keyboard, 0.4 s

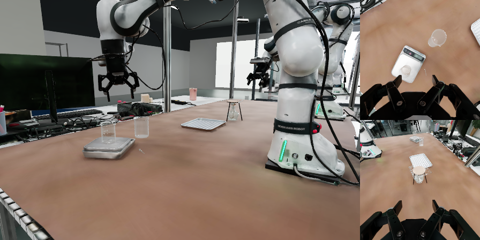R 525 85 1579, -50 76 -42, -64 1 77, 87. L -231 106 858, 6 99 10, 92 -9 38, 88. Camera 310, 0 21 98, 100 0 0

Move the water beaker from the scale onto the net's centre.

L> a25 f19 s22 k2 e1 j3 x1
